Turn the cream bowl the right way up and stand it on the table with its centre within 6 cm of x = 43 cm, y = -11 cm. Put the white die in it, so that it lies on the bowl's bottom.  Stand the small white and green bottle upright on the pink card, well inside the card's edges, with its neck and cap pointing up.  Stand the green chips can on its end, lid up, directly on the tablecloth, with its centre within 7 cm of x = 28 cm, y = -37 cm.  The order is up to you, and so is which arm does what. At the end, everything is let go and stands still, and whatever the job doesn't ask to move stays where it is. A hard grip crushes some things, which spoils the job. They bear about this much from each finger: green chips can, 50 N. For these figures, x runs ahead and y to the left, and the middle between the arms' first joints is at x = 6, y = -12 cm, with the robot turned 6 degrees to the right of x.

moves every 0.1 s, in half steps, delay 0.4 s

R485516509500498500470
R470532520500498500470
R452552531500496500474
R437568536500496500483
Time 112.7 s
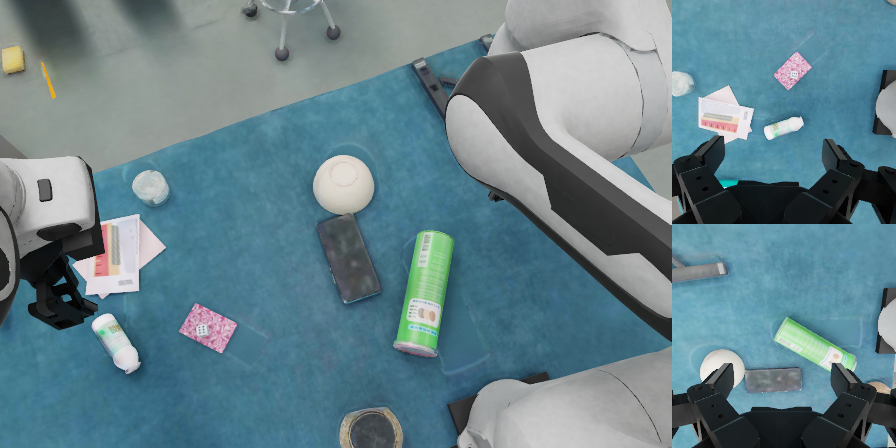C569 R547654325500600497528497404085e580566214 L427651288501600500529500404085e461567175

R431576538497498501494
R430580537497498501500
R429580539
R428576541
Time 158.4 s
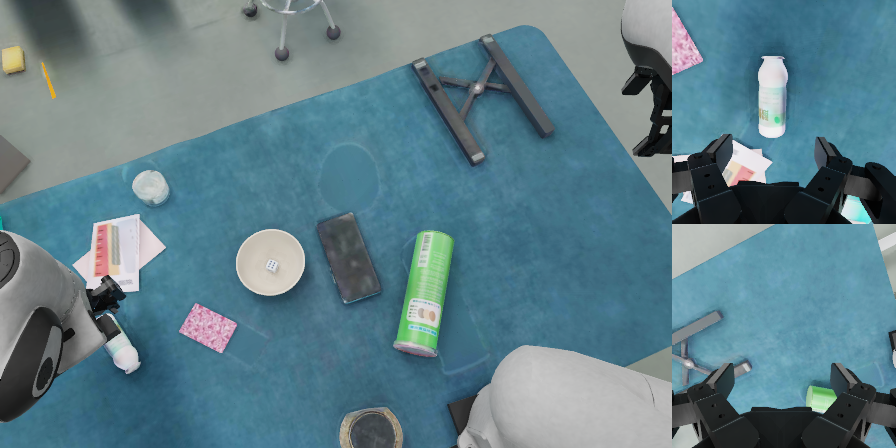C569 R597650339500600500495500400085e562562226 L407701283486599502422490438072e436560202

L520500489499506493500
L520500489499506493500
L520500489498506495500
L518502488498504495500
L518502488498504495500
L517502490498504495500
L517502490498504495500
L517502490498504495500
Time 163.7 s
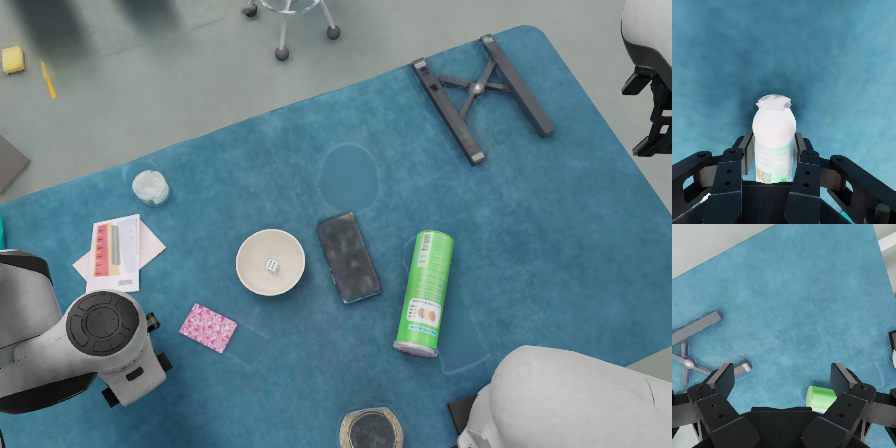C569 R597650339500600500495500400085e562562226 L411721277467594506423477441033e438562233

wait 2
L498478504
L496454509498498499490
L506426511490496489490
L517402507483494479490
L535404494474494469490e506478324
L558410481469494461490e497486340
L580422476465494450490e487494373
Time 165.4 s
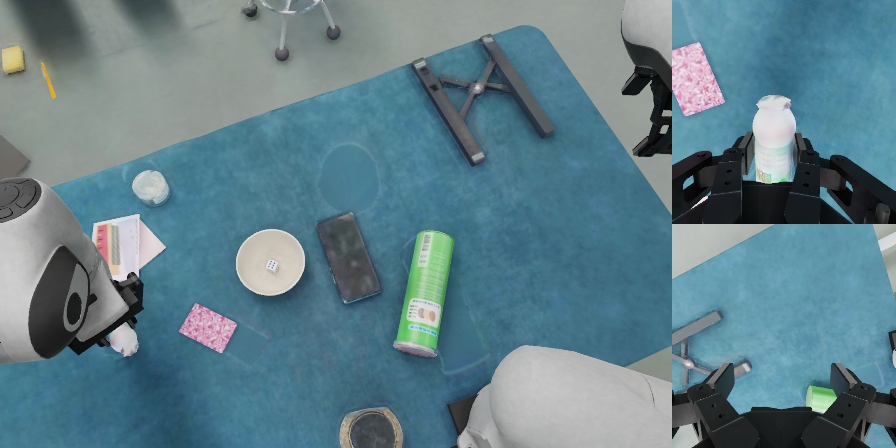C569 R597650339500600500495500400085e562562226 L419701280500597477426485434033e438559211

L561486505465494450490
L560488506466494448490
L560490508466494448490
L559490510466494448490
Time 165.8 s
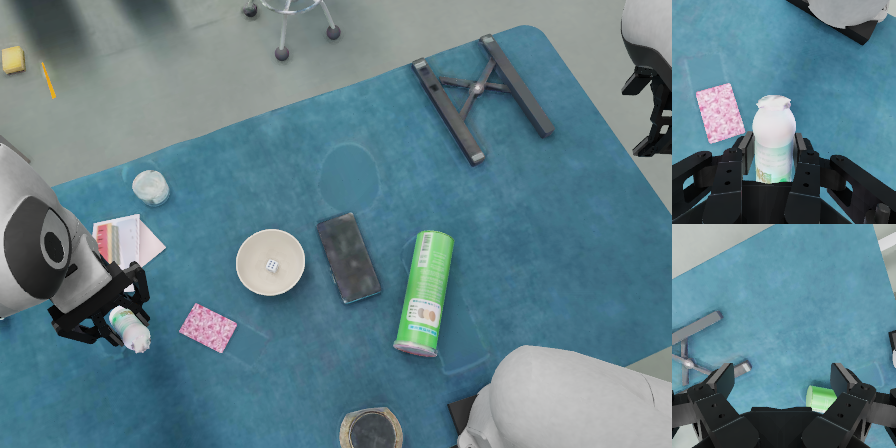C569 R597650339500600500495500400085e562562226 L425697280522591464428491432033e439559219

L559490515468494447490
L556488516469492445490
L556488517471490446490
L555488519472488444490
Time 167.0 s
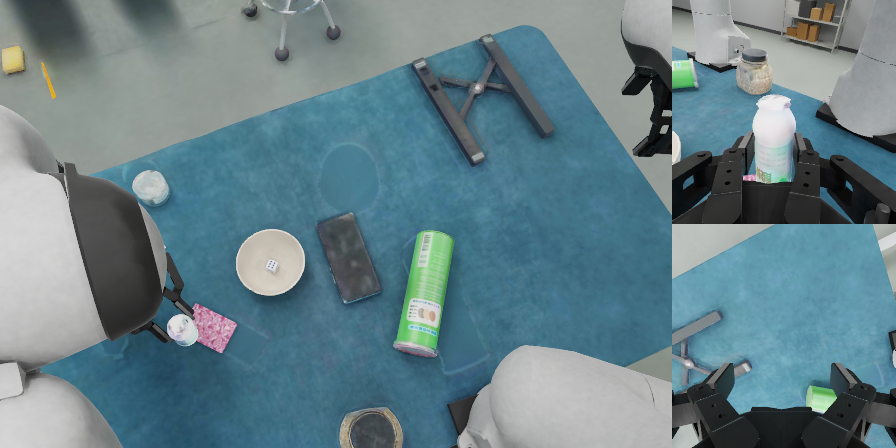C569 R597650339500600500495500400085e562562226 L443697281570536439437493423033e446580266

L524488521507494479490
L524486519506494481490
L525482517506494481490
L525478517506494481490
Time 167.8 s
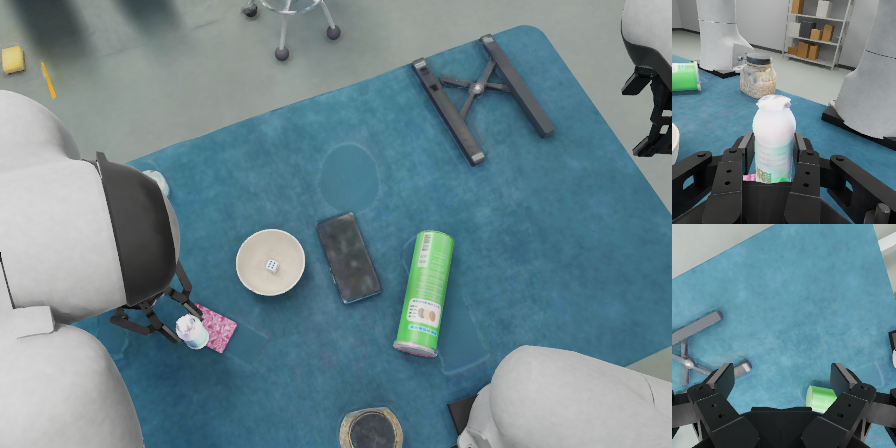C569 R597650339500600500495500400085e562562226 L444703282573528438437493423033e445589274

L523472517507494483490
L525472517507494483490
L525472517507494483490
L525472517507494483490
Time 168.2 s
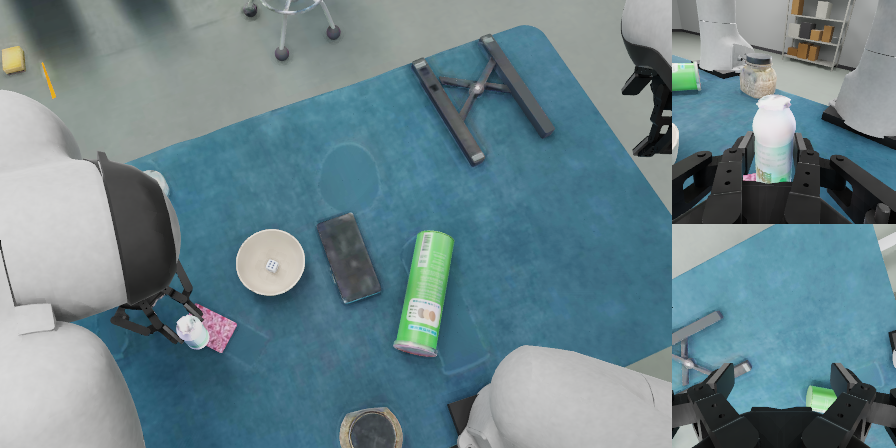C569 R597650339500600500495500400085e562562226 L444704282573528438437493423033e445589275

L525472517507494483490
L525472517507494483490
L518476514506496485490
L512482507504498491490
L506488502
L504492502
L504494502
L504494502
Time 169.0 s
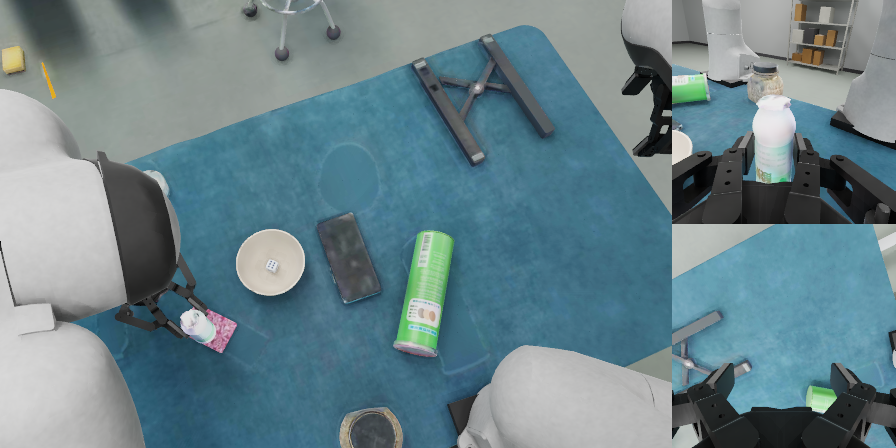C569 R597650339500600500495500400085e562562226 L447701284576525440438499421033e445589275

L504494502
L502494501
L502494501
L502496501
L502496501
L501496498
L501496498
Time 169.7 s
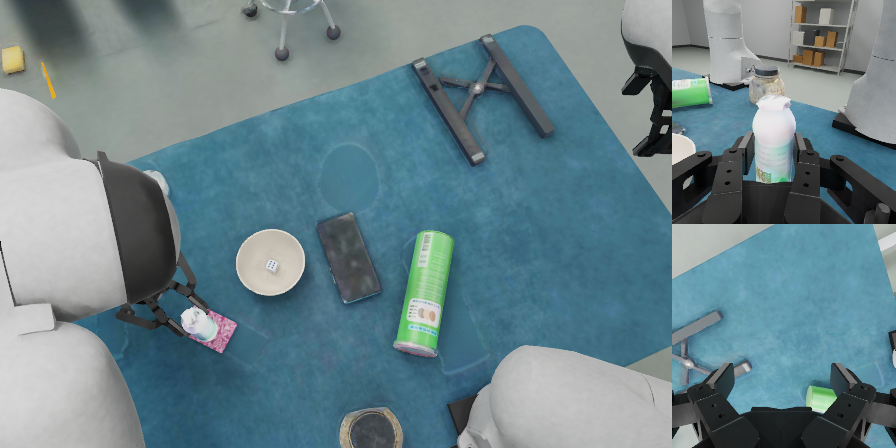C569 R597650339500600500495500400085e562562226 L447701284576524440438500421033e445589274

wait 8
L500516496
L500528496
L500536496
L499544497
L500548500
L499550502
L498550504
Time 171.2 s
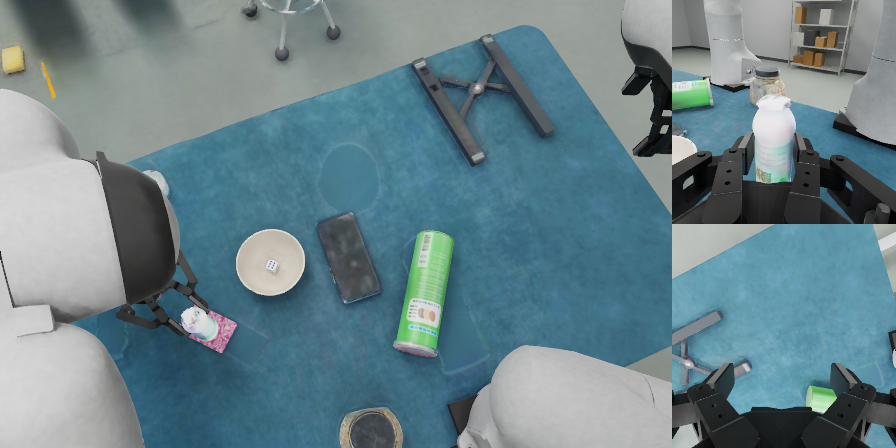C569 R597650339500600500495500400085e562562226 L447701284577524441439500421033e445589274

L497542507
L494542508
L493542510
L493540510
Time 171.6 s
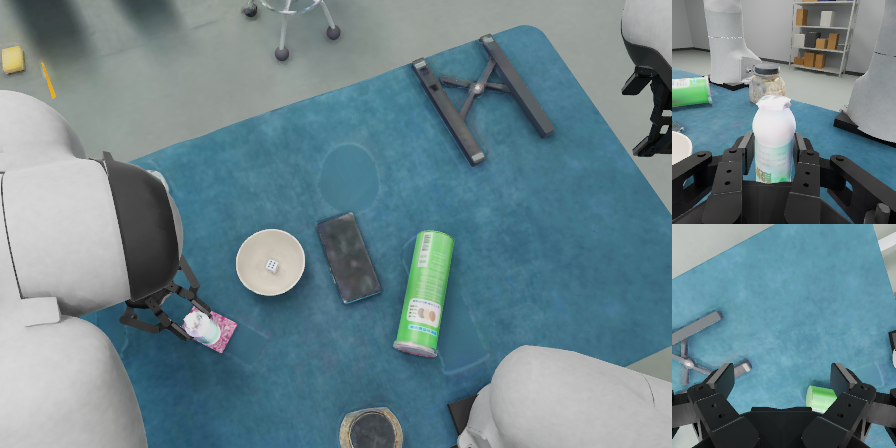C569 R597650339500600500495500400085e562562226 L448703283577523441439500421033e445591276

L494536508
L494532508
L496530509
L496528509
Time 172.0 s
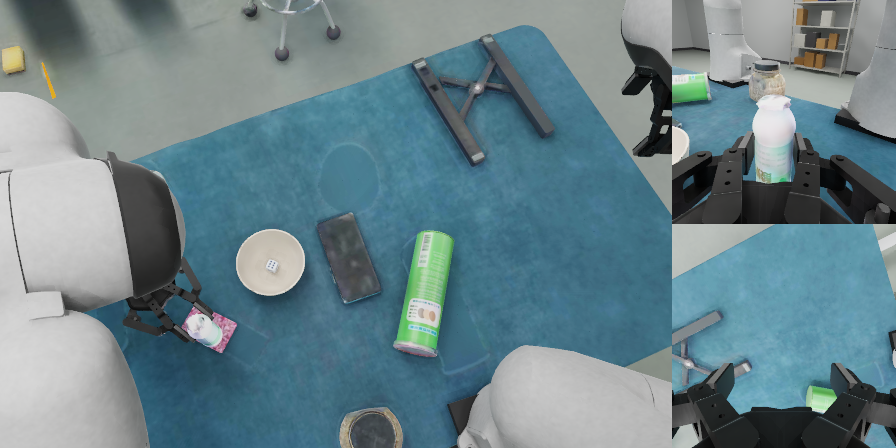C569 R597650339500600500495500400085e562562226 L448706283577523441439500421033e445593277

L496528509
L494528508
L494528508
L494528508
L497524507
L498516506
L498510504
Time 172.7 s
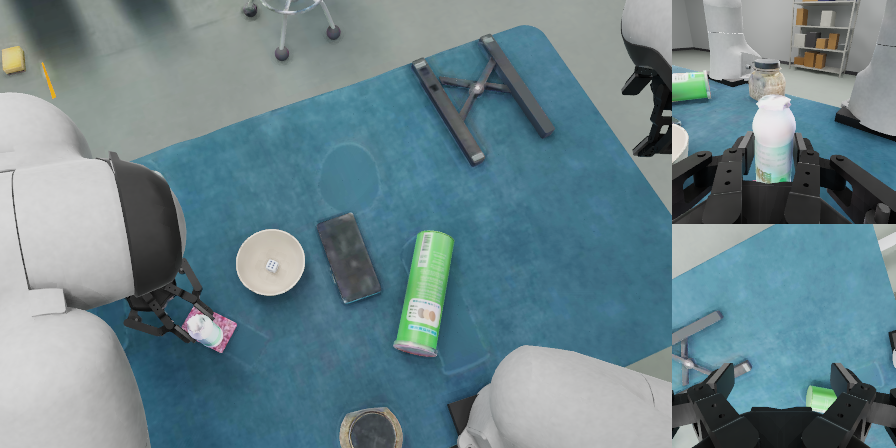C569 R597650339500600500495500400085e562562226 L448707283577523441439500421033e445594278

hold
hold
hold
hold
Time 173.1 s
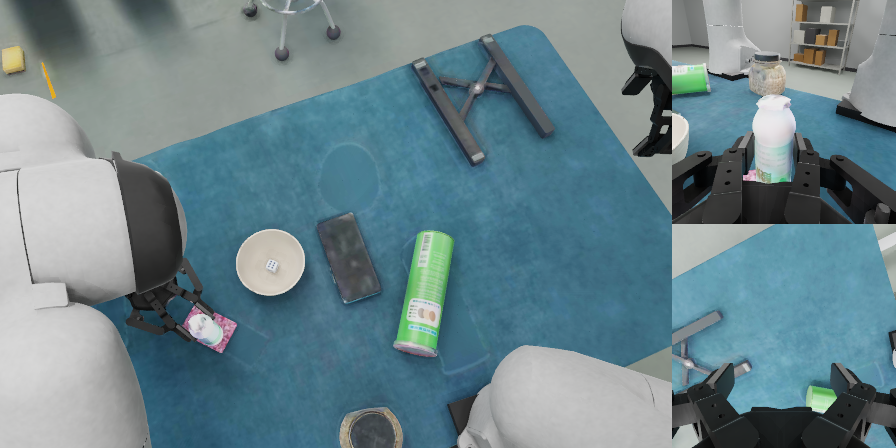C569 R597650339500600500495500400085e562562226 L447710283577524441439500421033e444595279

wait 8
L500498500500500500527
L501498498500500500527
L502498496500500500527
L502498496500500500518
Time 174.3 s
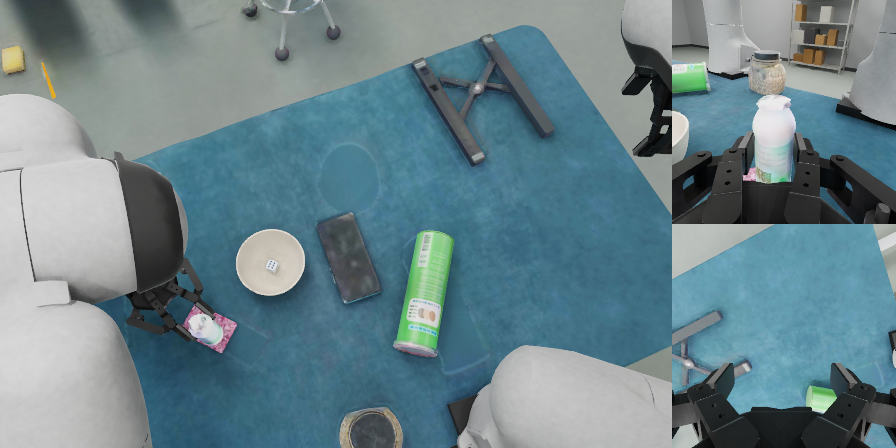C569 R597650339500600500495500400085e562562226 L447711284577524440439500421033e444596279

L502498496500500500509
L502498496
L502498496
L502498496
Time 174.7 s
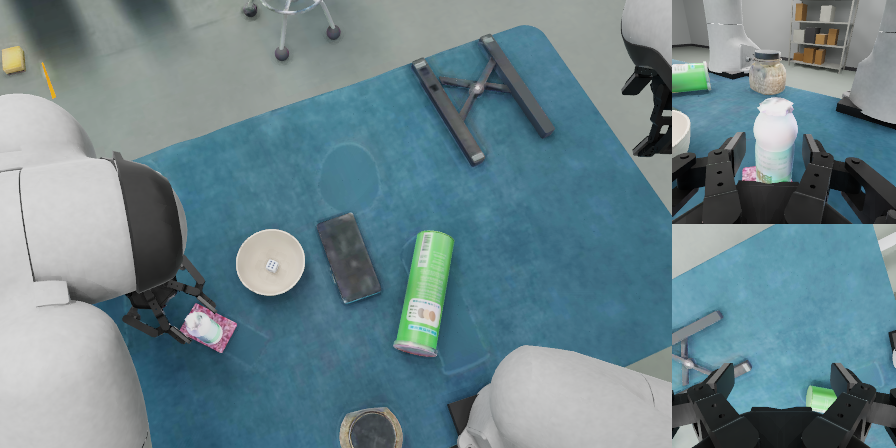C569 R597650339500600500495500400085e562562226 L447711284577524441439500421055e444596279

L502498496
L502498496
L502498496
L502498496
L483494510
L465488526
L440462544503500503500
L420438559505500509500
L428398550511502520500
L447366536516504529500
L493358521523510532525
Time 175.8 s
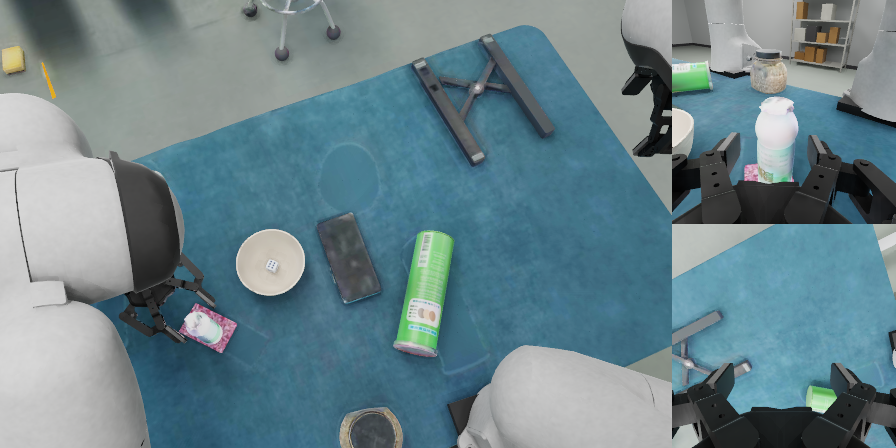C569 R597650339500600500495500400085e562562226 L445710286577526442439501421060e443595278

L534366508529514534525
L576408496530522531522
L600446484530526526513
L592478479522522520500
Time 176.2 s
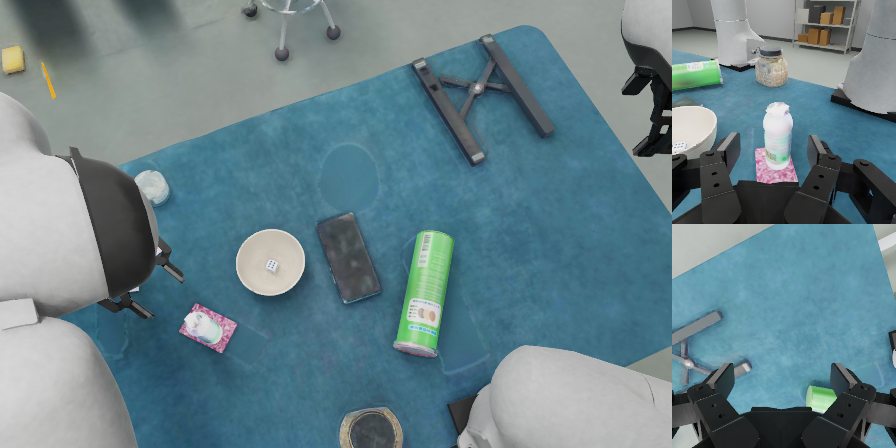C569 R597650339500600500495500400085e562562226 L435698294575537445439504421062e441588272

L589498475521522518500
L584504477521524518500
L575506482520522515500
L581500485521524516500
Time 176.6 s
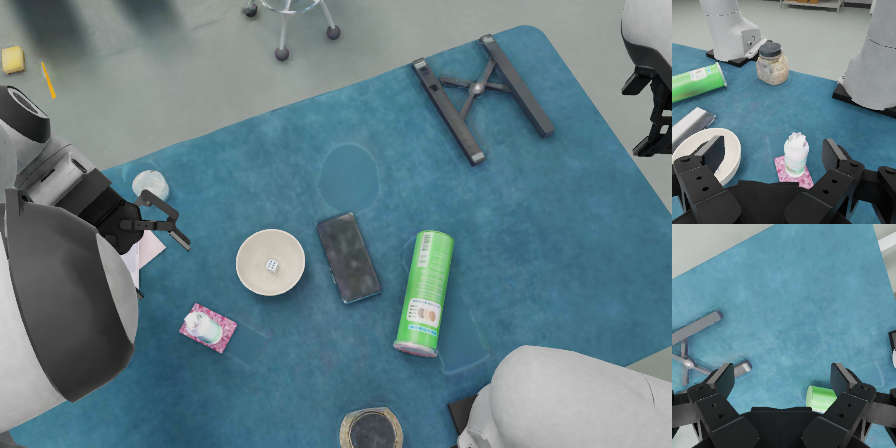C569 R597650339500600500495500400085e562562226 L443683297564555446431510428085e446571254

L584498488523524517500
L577498488523522517500
L581498489525524517500
L583498490526524516500
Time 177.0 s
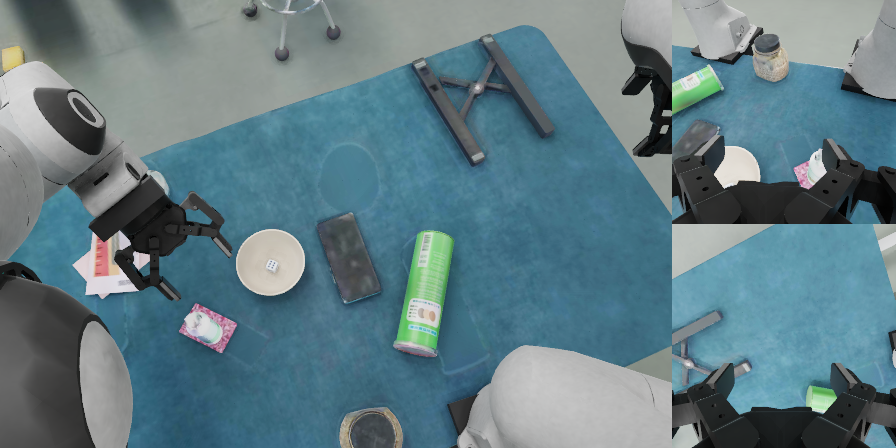C569 R597650339500600500495500400085e562562226 L456683295555564446423514438085e449565243

L576498489524522515500
L578500490524522515500
L580504491525524517500
L573506492523522517500
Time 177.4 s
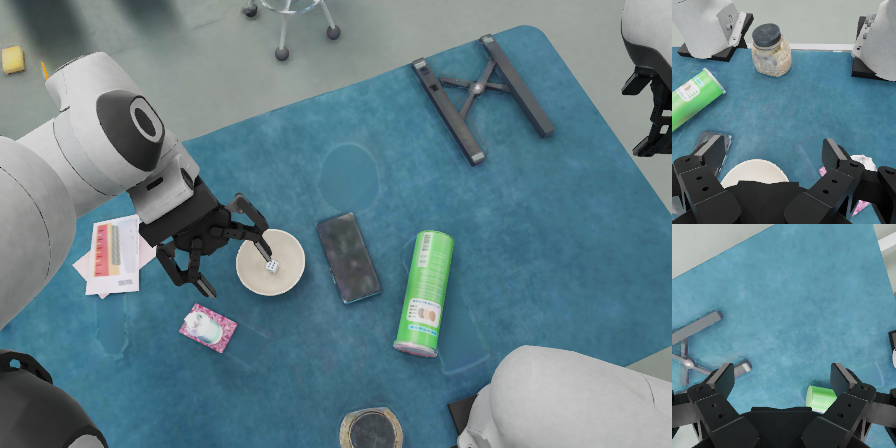C569 R597650339500600500495500400085e562562226 L469682295545573449415517451085e450562234

L577508492524522515500
L580512495526522516500
L573512497524522515500
L576516496526522516500
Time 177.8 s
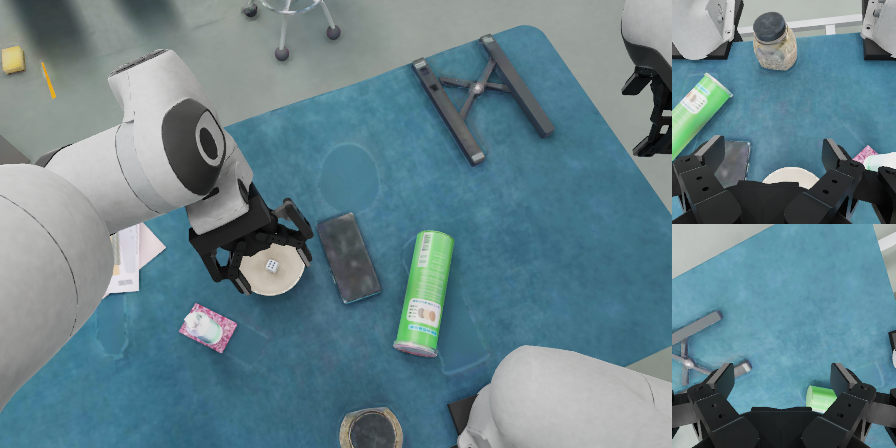C569 R597650339500600500495500400085e562562226 L482682295535582454409519464085e451560228

L580518497526522516500
L575518498524520515500
L578522497524522515500
L581526498527522514500
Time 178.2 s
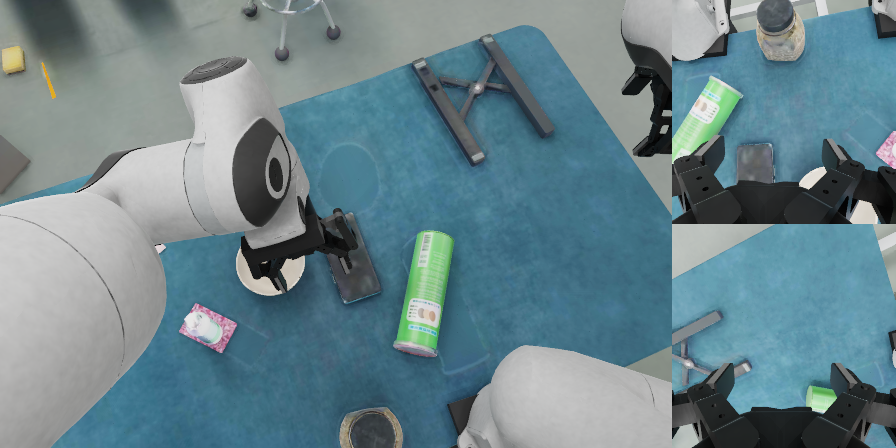C569 R597650339500600500495500400085e562562226 L495683295526589462404519478085e452559224

L576528500525522513500
L580534502526522516500
L584540503526522516500
L581542504524520515500
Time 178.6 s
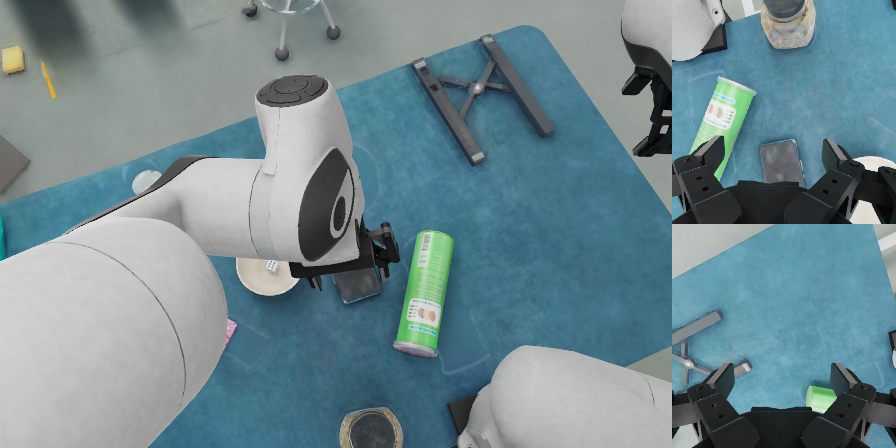C569 R597650339500600500495500400085e562562226 L508685294518594471402516493085e455559223

L580540506522520514500
L572536509519518512500
L564532512518514510500
L556528516516510509500
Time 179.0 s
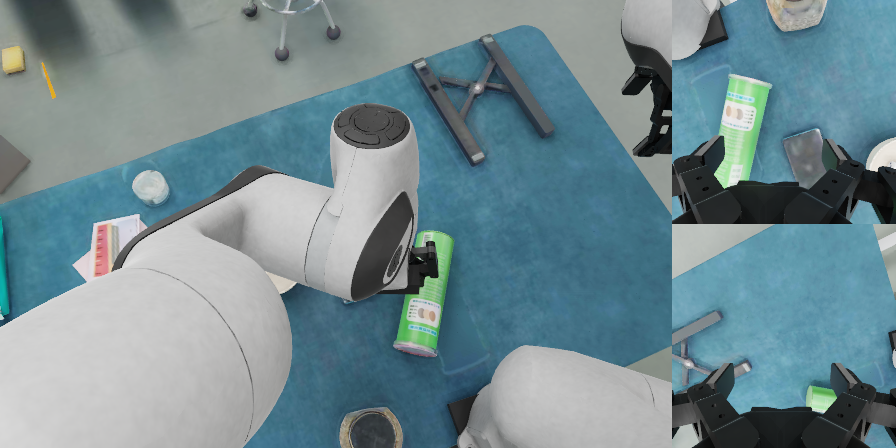C569 R597650339500600500495500400085e562562226 L520688294510598483401511507085e459559223

L548524514512508507500
L536520513508504508500
L532518512508504508500
L529518513508502506500
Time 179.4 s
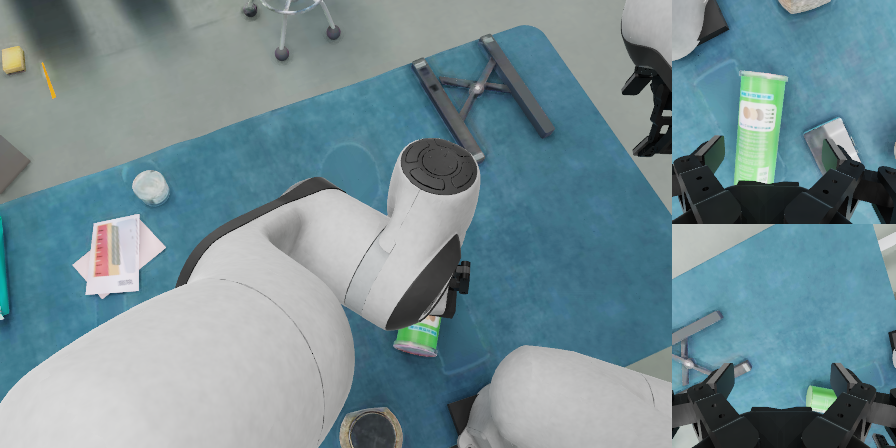C569 R597650339500600500495500400085e562562226 L529692293505600492402506518085e464560225

L533518510507502505500
L534518508507504505500
L534518508507504505500
L533518510507502505500
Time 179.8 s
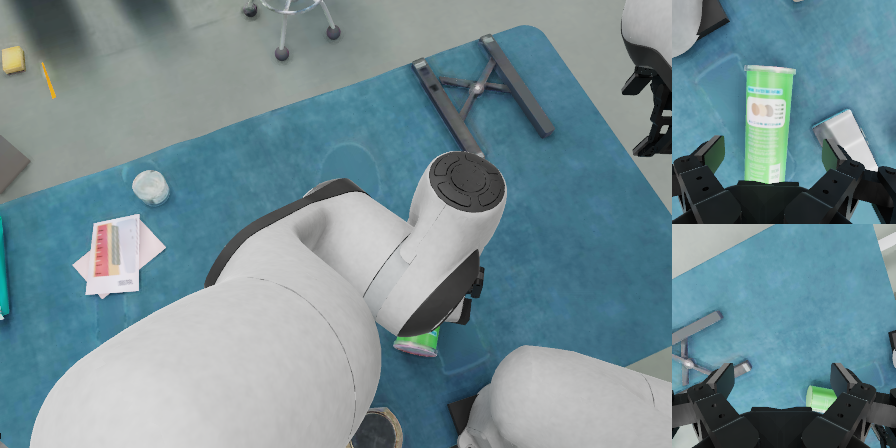C569 R597650339500600500495500400085e562562226 L533693293503600496403504522085e466561227

L527516507505500504500
L523516508505500504500
L518514508
L516512509
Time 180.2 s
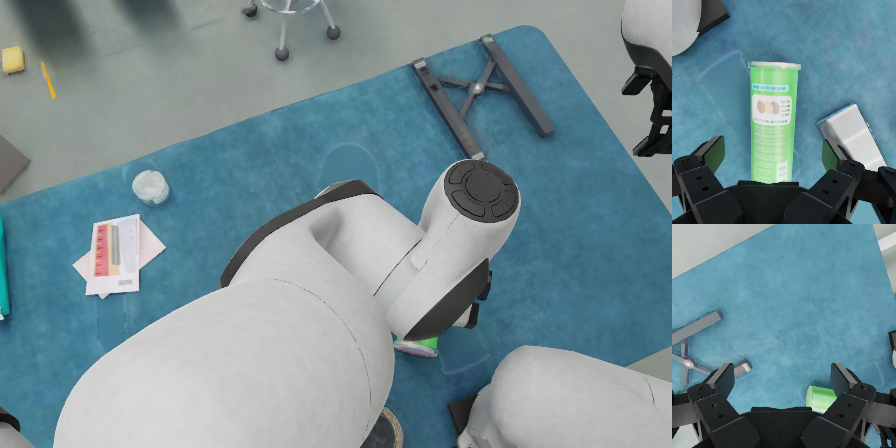C569 R597650339500600500495500400085e562562226 L535694294502600498403502525085e468562227

L516512509
L517512507
L515512506
L515512506
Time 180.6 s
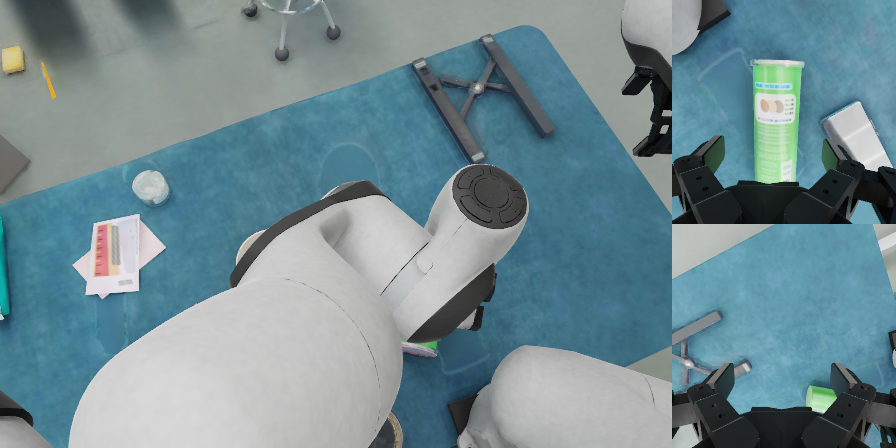C569 R597650339500600500495500400085e562562226 L536694294502600499403502526085e468562228

L515512506
L515512506
L515512506
L515512506
L511510505
L507506505
L502502505
L500500504
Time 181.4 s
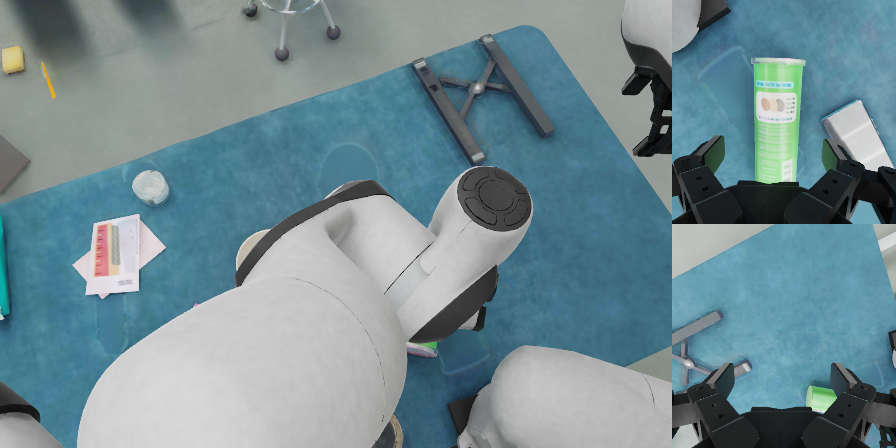C569 R597650339500600500495500400085e562562226 L537695294501600500403501526085e469562228

L498498504
L498498504
hold
hold
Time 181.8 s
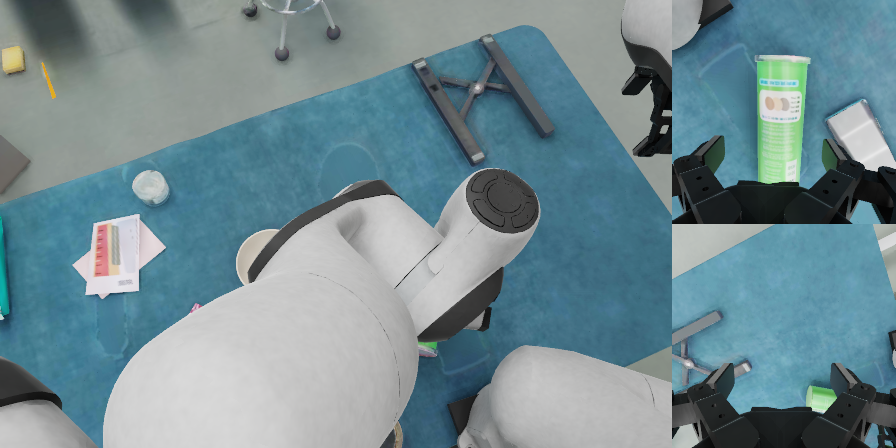C569 R597650339500600500495500400085e562562226 L538696294500600500403500525085e471563229

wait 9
L497518497
L493536497
L491564496500504500500
L489582495
L489582495
L491574496
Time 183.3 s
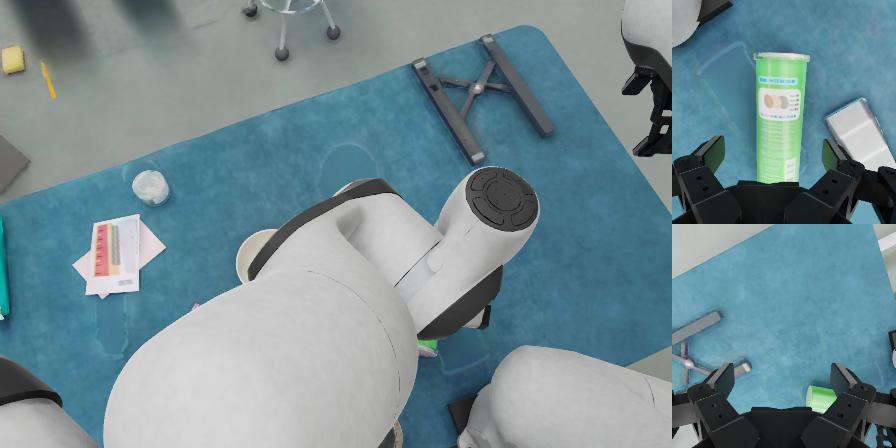C569 R597650339500600500495500400085e562562226 L538696295500600501403500525085e471563230

L493560497
L494548498
L496536498
L498530499
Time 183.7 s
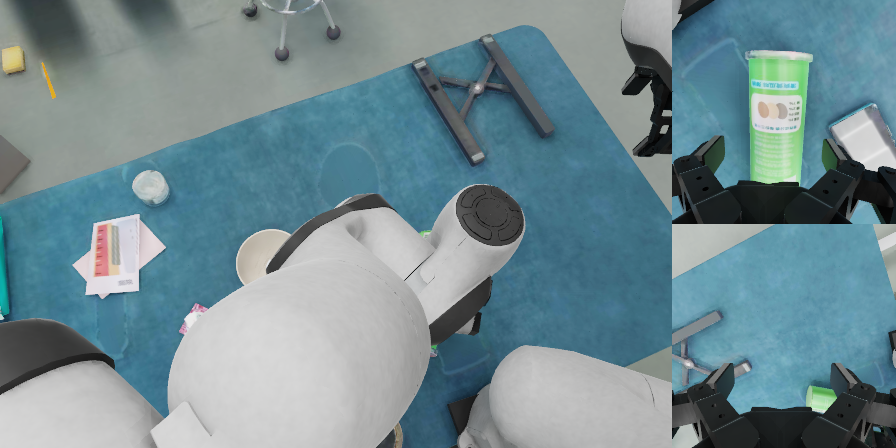C569 R597650339500600500495500400085e562562226 L538707295499600501403499525085e476566234

L498520499
L498518499
L500516500
L500518500
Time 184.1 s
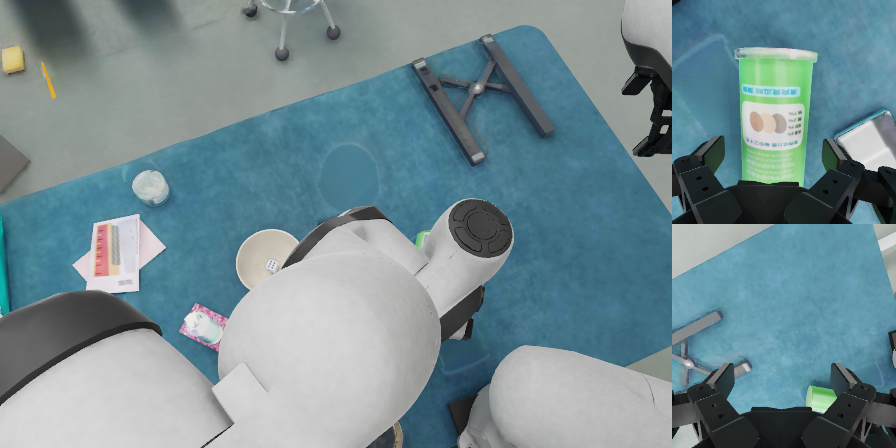C569 R597650339500600500495500400085e562562226 L537714294499600500403499525085e480569238

L500520500
L500518500
L500512500
L500506500
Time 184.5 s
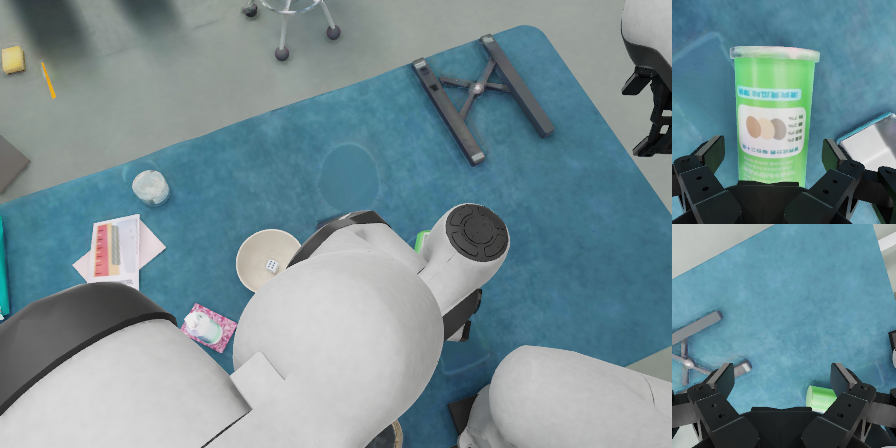C569 R597650339500600500495500400085e562562226 L537717294499600501403499525085e482570239

L502502501
hold
hold
L501502503499504497460
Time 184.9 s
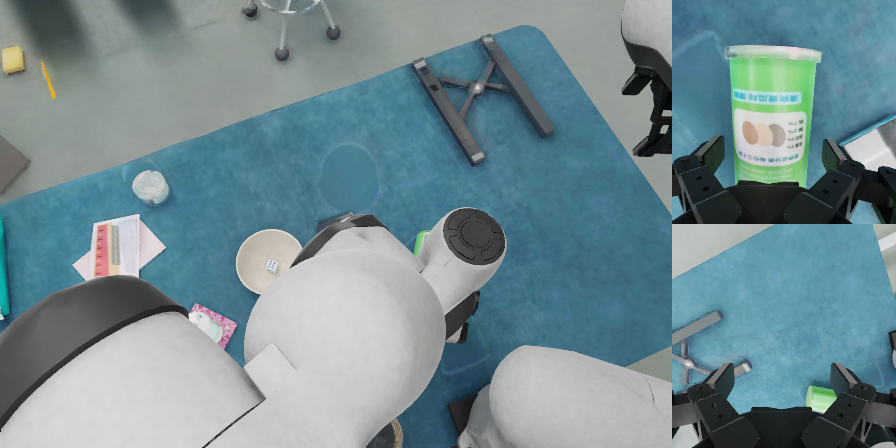C569 R597650339500600500495500400085e562562226 L537719294499600501403499525085e483571240

L501502503499504497460
L502502501499504497460
L502502501499504497460
L502502501499502497460
L500502500499502497460
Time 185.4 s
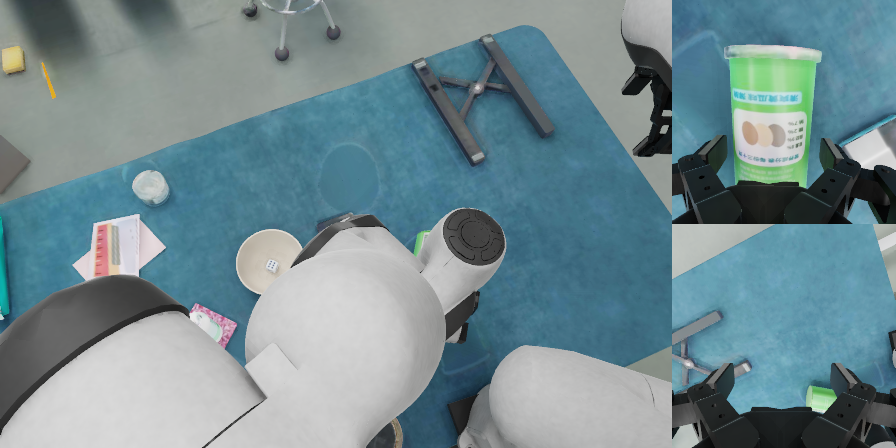C569 R597650339500600500495500400085e562562226 L537719294499600501403499526076e483571240

L500502500499502497460
hold
hold
hold
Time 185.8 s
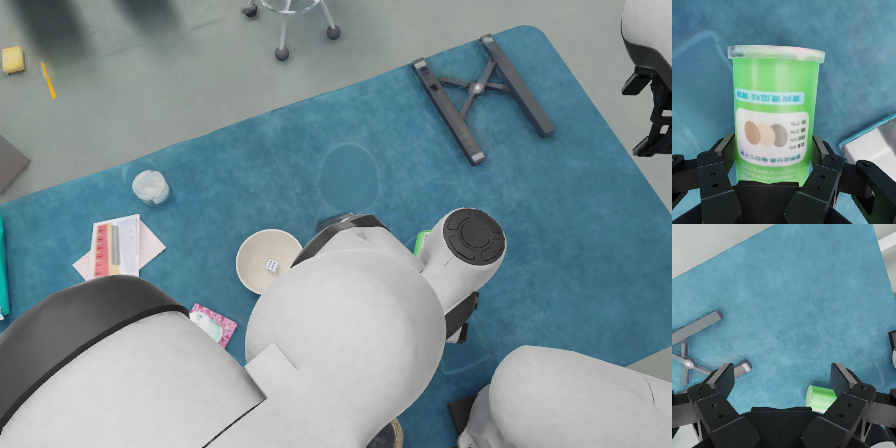C569 R597650339500600500495500400085e562562226 L537719294499600501403499526062e483571240

hold
L505478504
L507452509496500498490
L512420512484494497490
L514388508469488495490
L511382505459484495490
